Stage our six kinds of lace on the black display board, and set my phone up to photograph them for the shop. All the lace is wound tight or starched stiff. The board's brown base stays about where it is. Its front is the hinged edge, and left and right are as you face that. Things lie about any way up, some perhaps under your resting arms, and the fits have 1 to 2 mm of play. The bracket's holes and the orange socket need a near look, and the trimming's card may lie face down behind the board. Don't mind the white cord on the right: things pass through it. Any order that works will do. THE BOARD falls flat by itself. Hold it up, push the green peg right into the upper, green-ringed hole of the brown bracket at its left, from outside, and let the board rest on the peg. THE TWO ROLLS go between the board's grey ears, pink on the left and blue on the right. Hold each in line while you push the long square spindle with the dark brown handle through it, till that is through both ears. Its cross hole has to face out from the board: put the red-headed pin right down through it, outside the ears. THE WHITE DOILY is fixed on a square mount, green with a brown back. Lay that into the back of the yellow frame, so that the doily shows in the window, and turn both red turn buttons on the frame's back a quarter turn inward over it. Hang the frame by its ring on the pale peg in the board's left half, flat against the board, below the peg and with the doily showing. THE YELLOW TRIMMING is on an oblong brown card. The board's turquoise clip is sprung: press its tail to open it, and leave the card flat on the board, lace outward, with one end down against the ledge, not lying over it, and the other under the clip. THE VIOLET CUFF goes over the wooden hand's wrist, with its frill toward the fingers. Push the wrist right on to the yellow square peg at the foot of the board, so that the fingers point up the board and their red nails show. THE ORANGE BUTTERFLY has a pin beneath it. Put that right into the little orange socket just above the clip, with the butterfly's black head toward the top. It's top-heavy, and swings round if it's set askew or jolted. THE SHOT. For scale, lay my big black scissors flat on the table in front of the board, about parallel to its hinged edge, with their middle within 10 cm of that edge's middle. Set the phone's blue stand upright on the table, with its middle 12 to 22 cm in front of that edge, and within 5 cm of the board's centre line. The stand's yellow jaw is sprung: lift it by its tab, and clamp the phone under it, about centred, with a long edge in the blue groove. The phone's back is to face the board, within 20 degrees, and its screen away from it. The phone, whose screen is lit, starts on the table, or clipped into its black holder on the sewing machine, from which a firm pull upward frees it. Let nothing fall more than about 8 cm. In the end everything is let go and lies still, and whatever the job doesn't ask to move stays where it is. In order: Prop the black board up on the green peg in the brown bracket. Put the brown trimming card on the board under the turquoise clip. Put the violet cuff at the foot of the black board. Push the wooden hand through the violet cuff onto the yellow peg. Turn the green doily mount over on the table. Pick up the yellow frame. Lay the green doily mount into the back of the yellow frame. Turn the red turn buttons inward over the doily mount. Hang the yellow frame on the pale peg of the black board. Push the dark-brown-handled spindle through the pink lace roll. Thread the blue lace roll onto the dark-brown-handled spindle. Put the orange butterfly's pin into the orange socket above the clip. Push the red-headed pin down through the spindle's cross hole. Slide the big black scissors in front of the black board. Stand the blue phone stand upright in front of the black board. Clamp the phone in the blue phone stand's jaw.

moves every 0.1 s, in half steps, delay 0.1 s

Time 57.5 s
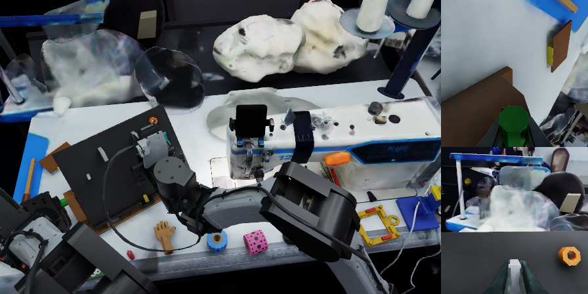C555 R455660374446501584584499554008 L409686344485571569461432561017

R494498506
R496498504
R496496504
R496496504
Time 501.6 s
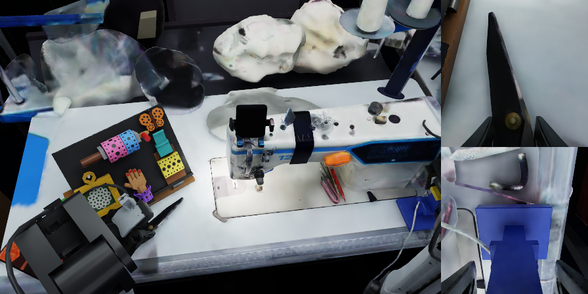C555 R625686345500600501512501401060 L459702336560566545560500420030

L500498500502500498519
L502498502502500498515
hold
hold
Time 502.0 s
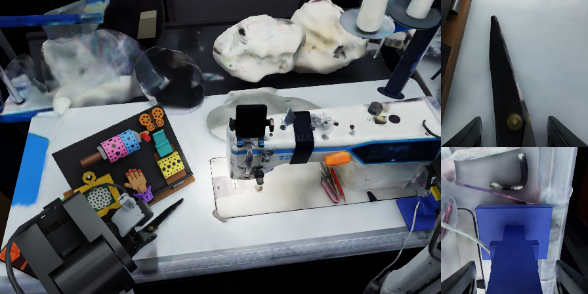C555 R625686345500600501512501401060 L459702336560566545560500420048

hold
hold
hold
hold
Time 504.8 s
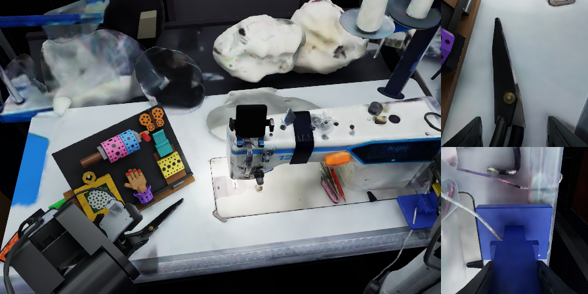C555 R620678342500600501513501401032 L455695331559564549564500424048

R408478467 L472466468492480501500
R406488468500498502490 L470472474490474503500
R406490472502498500490 L470480480488470501500
R410486477504498498490 L471486482486468501500
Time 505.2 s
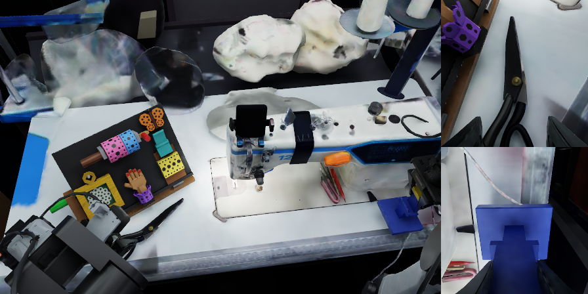C555 R606675338499600499517499401032 L449690328552565555573500431048

R411488479506498498490 L473494484486466499500
R412490477504498498490 L469498486488464501500
R412492475504498500490 L463498489488464503500
R414494475502498500490 L461498491490464505500
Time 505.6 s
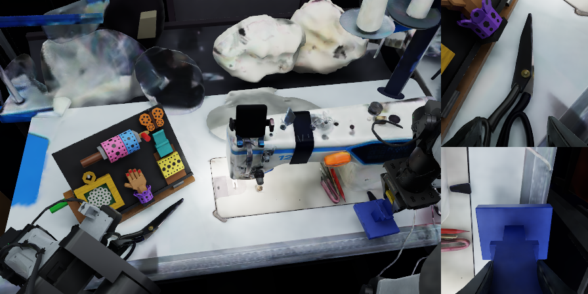C555 R593674336500600500522500402032 L447689326546566560582495443048

R416494473504498500490 L456498493490462505500
R414494473504498500490 L457498491490462505500
R416496471504498500490 L456498493490462505500
R416494471502498500490 L454496492489462507500
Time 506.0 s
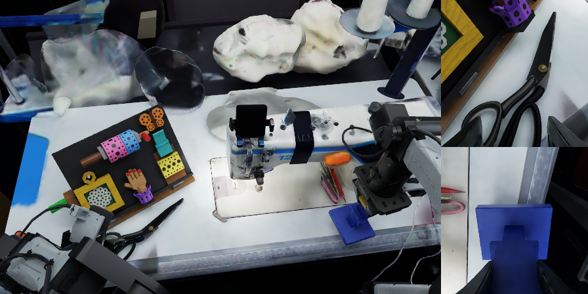C555 R578674334500600499529500404032 L443689325536568564590492458048

R418496471502498500490 L454496492489460507500
R420496474502496500490 L452496492489460507500
R420496474504496500490 L453498490489458507500
R422496476504494500490 L451498490489458507500
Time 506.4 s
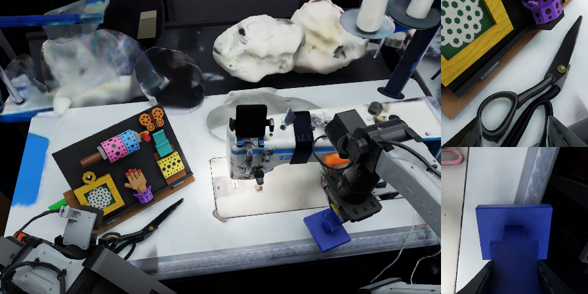C555 R562674330500600499538499408032 L438689324523570567597490477048

R421496480504494502490 L449496490489458507500
R419496486504494502490 L446494492489458507500
R414492493506492502490 L444494492489458509500
R410488499508490505490 L447494490489458509500
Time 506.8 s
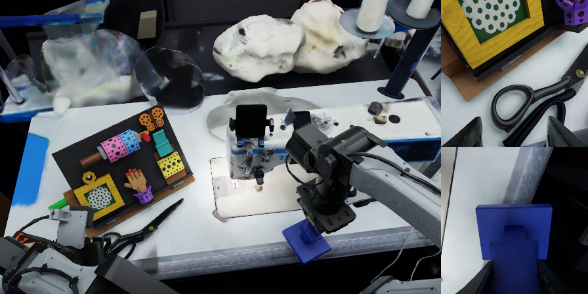C555 R549675325502600497546496412032 L434689323513573567599487495048

R408486499507490507490 L447494490491458509540
R408488499507490507490 L444492492491458509540
R408488495507488507490 L444492492491458509532
R408488495506486506490 L444490492491458511512
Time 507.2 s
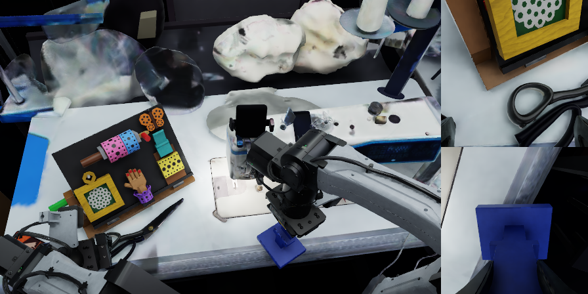C555 R535675323502600498555497416032 L430689322502576564598486513090

R406488495506484506490 L444488492491456511506
R408488495506482506490 L444488492491458513500
R406488495506476506490 L442486493491456513500
R406488497506470506490 L441486491491454513500
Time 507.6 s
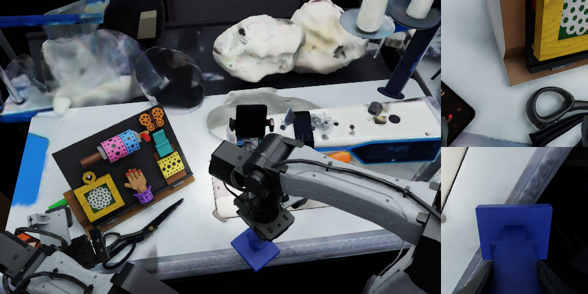C555 R520676322503600498564497423032 L425689321491580560594486532098

R418488499504470506490 L444484492493458513500
R422488500504462506490 L439480491493452513500
R422488500504454506490 L433478491491448515500
R422488500504446506490 L427476490491442515500
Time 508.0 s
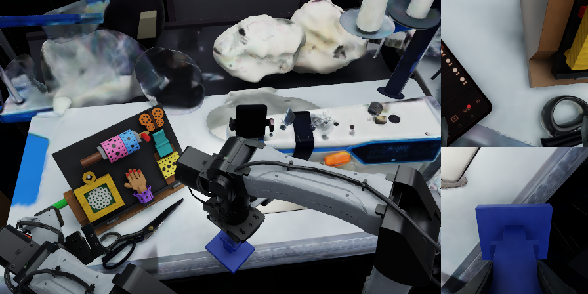C555 R507676322502600499575498434032 L421691320482583553586487550098

R424490500502442504490 L421472490491438517500
R436490501502440504490 L414468491491436517500
R444488502502438502490 L410464491490436519500
R452488498502438502490 L410466491490436519500
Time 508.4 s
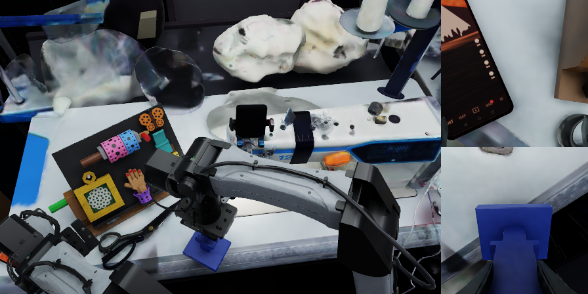C555 R494677323501600499590499456032 L416691318471587540571491570098

R456486499502436502490 L410468491490436519500
R460488499502436502490 L410480495492442519500
R462488499502436502490 L412490497494446520500
R462490499502436502490 L426490498496462520500
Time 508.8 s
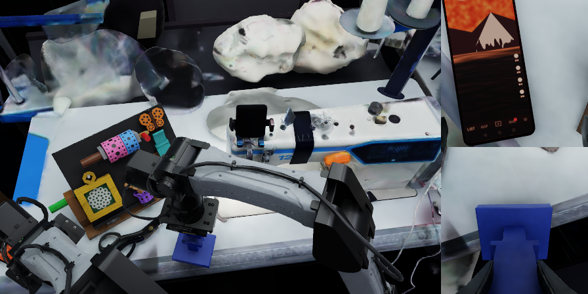C555 R487678324501600499598499483032 L408693318463589526551496586098

R462490499502436502490 L442484501500476520500
R460492499502436504490 L450476504502486522500
R462492499502438504490 L453476506502490520500
R472490498502452504490 L457480505501492518500
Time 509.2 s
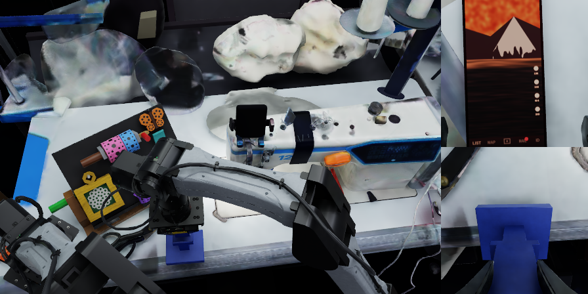C555 R481680325501600499599499511032 L405696317461590520542498591098

R476490496502460502490 L462482501501492516500
R478490496502466502490 L462478501501494518500
R478492496502468504490 L462478503501494518500
R480494496502472504490 L464480501501494516500
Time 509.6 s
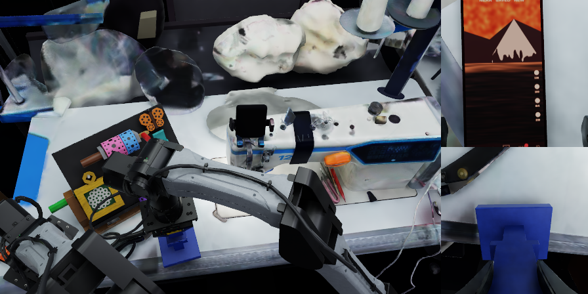C555 R477681326501600499596499529032 L404697317461590520542498591098

R482492497502474504490 L466484501501494516500
R478490498502476506490 L468480499501494516500
R476490498502476506490 L468480499501494516500
R482488497502482506490 L470480498499494516500
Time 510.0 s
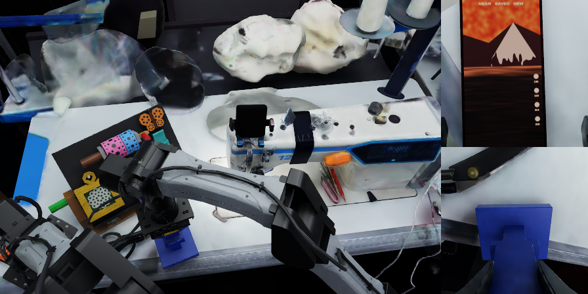C555 R475683327502600499592499539032 L403697318460589521542497591098

R488486495502486504490 L470480498499494514500
R493484493502490504490 L470480498499494514500
R493482493502492504490 L470480498499494514500
R493482493502494506490 L472482498499496514500
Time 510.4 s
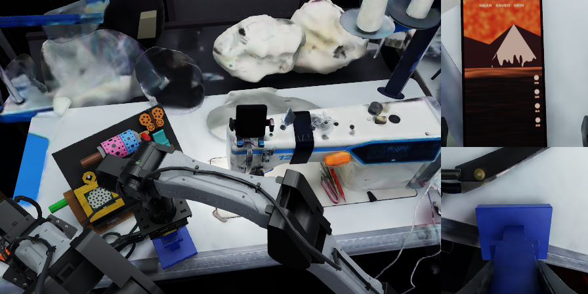C555 R474684327502600499590499543032 L403697318459589520541498591098

R493482493502496506490 L476484500501496512500
R494484496502496504490 L482486501501498508500
R494484498 L490490501
R496484500 L494492502
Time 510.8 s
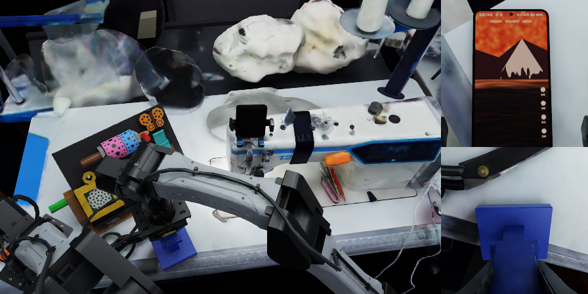C555 R473683326502600499589499545032 L400696317455587519540500592098

R498488500 L498494502
R500492500 L500496502
R502492500
R500494500
R500494500
R500494500
R498498502 L498506502
R498502504 L492514503
R496508506500502504490 L488522505
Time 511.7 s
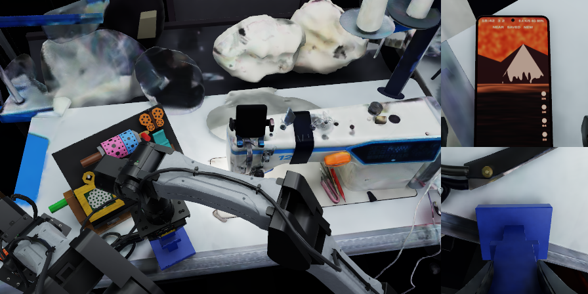C555 R473683326501600499589500546032 L399695318454587520540500592098

R494512506 L487532507
R496518506 L487534507
R498522504 L487534509
R500518504 L487534507500500500500
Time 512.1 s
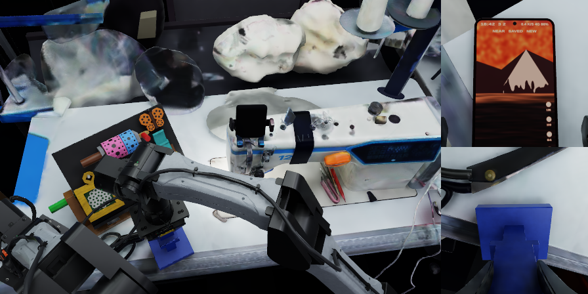C555 R472684326500600500589500546032 L397698318454586519539501592098

R500510504 L487534507
R500504504 L492526505
R502510504 L496520502
R506516502498502498490 L500514500
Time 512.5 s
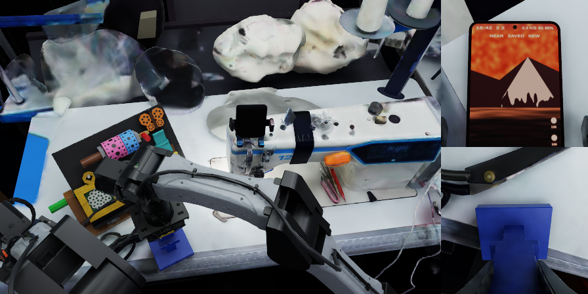C555 R472685326500600500589500546032 L395701319453586519539501592098

R508520501 L502514500
R508522501496502496490 L504516500
R508518501 L504520498
R506516502 L504520498
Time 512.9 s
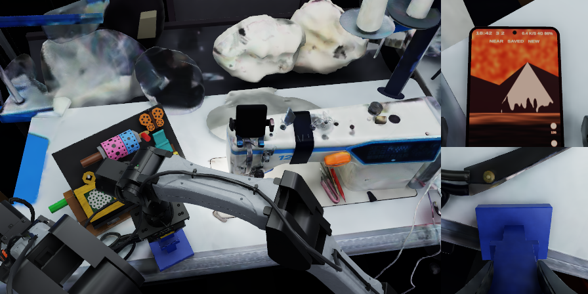C555 R472686326500600500589500546032 L394702320452586520539501592098

R506516500 L504514498
R506516500 L504510498
R506516502 L504508498
R506516500 L506510496
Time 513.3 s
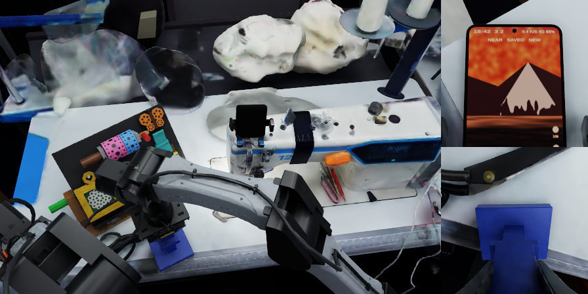C555 R472686326500600500589500546032 L394703320453586520539501592098

R506516500 L506510496
R506516500 L506510496
R506516500 L506508496
R504516498 L506508496
R504514498 L506506498
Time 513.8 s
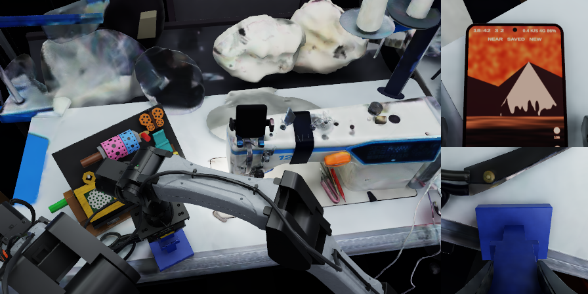C555 R472686326500600500589500546032 L394703320453586519539501592098

R504514498 L504504498
R504514498
R504514498
R504514498
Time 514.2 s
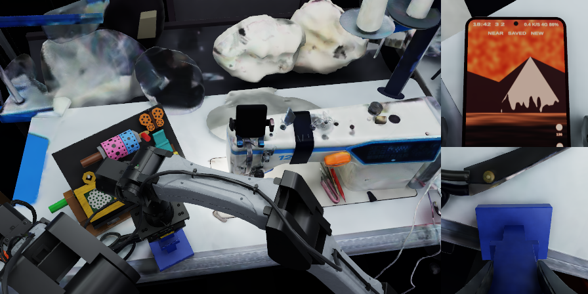C555 R472686326500600499589501545032 L395704319454586519539501592098

R504514498
R504514498
R504514498
R504512498
R504512498
R504512498
R502506498500500498532 L500498500500500500463
R502500500502500500532 L500498500500500500463
R498496502502500502523 L500498500500500500481
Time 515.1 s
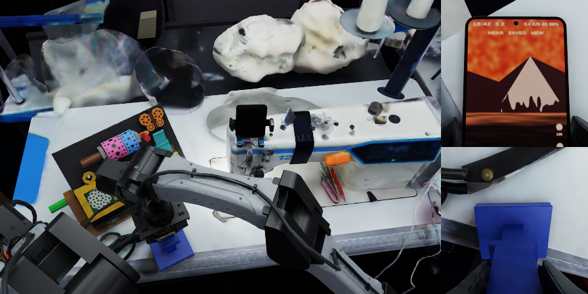C555 R473687326501600498589500545051 L395704319454587519539501592078

R494484506504500506500 L500498500500500500488
R491480507505500508500 L500500500500500500488
R489480507505500510500 L500500500500500500488
R489480507505500510500
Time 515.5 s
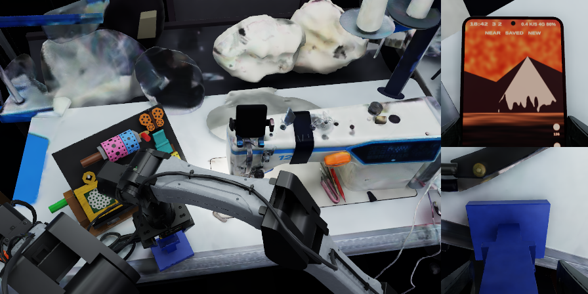C555 R474688326504600497589498545063 L395704319454587519539500592074

R489480507505500510500
R490480505505500510500
R490480505505500508500
R492480505505500508500
R494480506504500506500
R498482504504500504500
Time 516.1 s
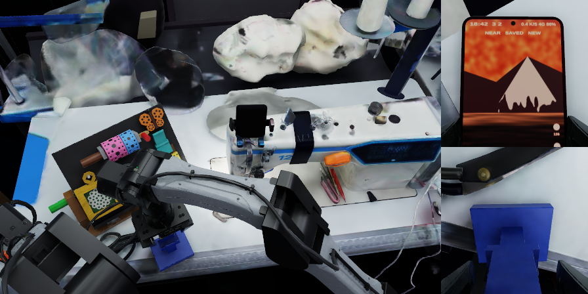C555 R472688326501600498589500545063 L395704319454587519539500592074

R500484502
R500490502
R502496502
hold
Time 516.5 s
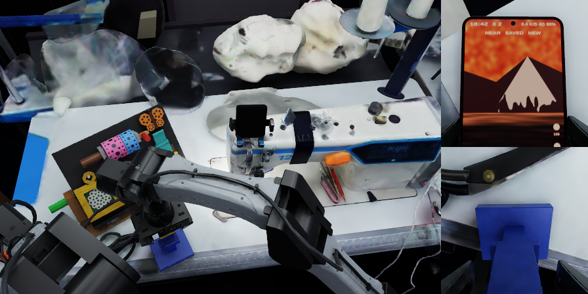C555 R472686326499600499589501545063 L395704319454587519539500592074

hold
R500488500 L494488504500500504490
R500478500 L489476507502500506490
R500466500 L490470505
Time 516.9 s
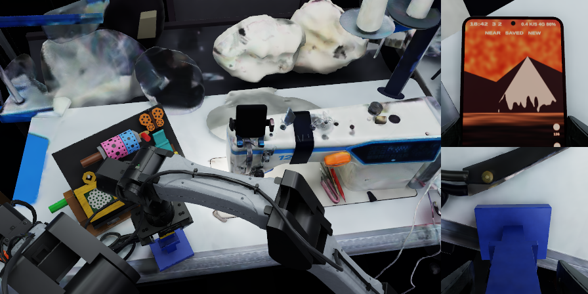C555 R472685327499600500589501545063 L395704319454587519539500592074

R504464500 L492466503
R513456487494500502500 L494454504502500504490
R520450476488498503500 L496444504
R530448454479496512500 L500438506506500504490
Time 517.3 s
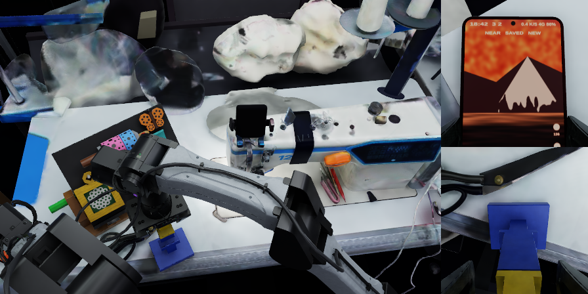C555 R471677327495600501589504545063 L396703319455587518539501592074

R533436438474496524500 L503436508510502505490
R526448446476496524500 L501444510510502505490
R514446451475494532500 L507448511512500505490
R508454450473490536500 L513452509512500503490
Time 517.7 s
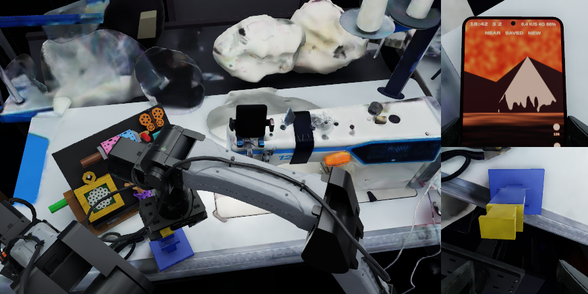C555 R479666320488599493588514545063 L398699318457588519540500592074

R516456453473486540474 L519450508514500503490
R515444459474484546474 L526452506516500501490
R510430475480480553485 L532460503516500499490
R507428485482478555500 L536466501514500497490
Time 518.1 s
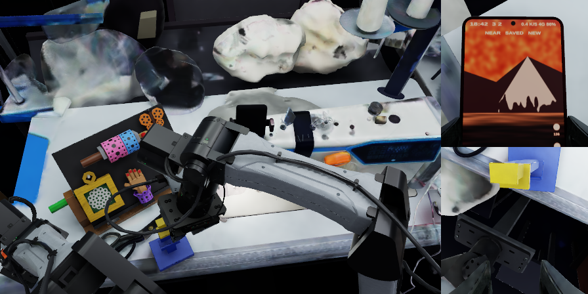C555 R485658315471594483583534545038 L401694317456587523540496591074

R510432499486474553500 L532472503512500497490
R513434507490470551500 L526472506512500497490
R517436519494470550500 L513478507510500499490
R520438526498468548500 L507482509508500501490
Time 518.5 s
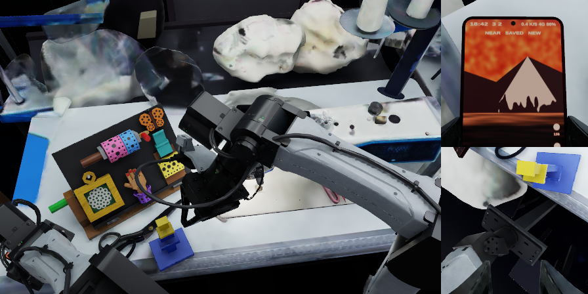C555 R490646317451584477569554549038 L406692316459587526540492591074

R515452517499472538500 L503484508508500503490
R513460515499472532500 L501482508508498505490
R509462513502474530500 L497480508508498505490
R505460514502476528500 L495478510508498505490
